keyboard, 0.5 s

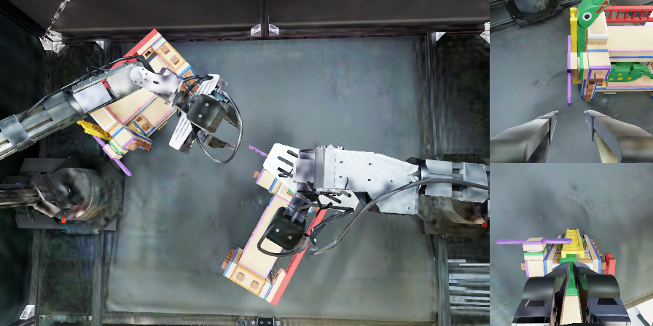R 76 601 33, -1 100 1, 87 1 -50, 2. L -58 645 119, 66 65 -37, -49 1 -87, 27. Camera 862, -6 99 10, 100 6 0

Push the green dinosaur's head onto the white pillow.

R> a11 f6 s20 x1
